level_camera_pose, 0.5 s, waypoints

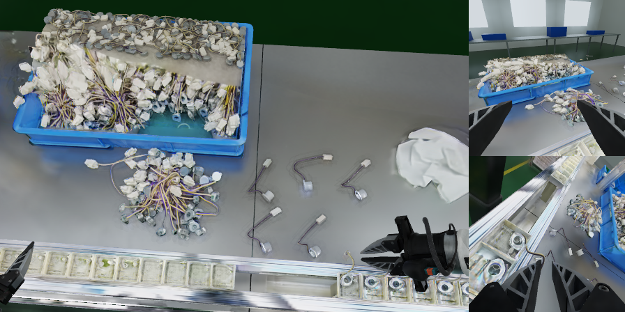R 276 861 176, -73 67 10, -31 -46 83, 12. L -423 786 186, 42 28 87, 90 1 -44, 80. Camera 1041, 0 91 42, 100 0 0
R569715294427567510469454583012 L394696297542528587590501456080

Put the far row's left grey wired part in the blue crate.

R572710295432572510467457584012
